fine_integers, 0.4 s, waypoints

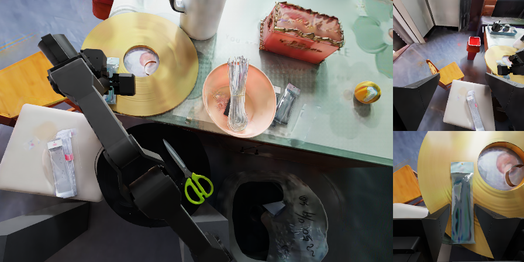R 500 0 28, 44 0 -90, 0 -100 0, 47. L 351 314 287, 78 2 -63, 1 -100 -2, 86. Camera 230 -192 602, 20 -14 -97, -3 -99 14
50011,26,2755,-30560,-11,-7106,4667,35061,31390,28748,-28163,-24,-13389,8600

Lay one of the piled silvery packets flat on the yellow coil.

49425,-11203,13292,-29898,1980,-8126,4812,35060,31394,28757,-28155,-38,-13402,8600
